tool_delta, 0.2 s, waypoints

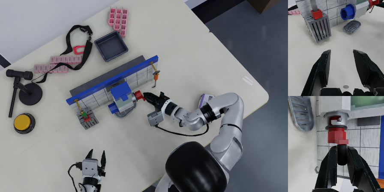R 10 1041 319, -80 28 54, -15 -95 27, 13. L -165 1030 101, 11 41 91, 99 -1 -12, 39. Camera 1139, 0 96 29, 100 0 0

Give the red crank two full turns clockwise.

R499516501498499499487 L500500500500500500501
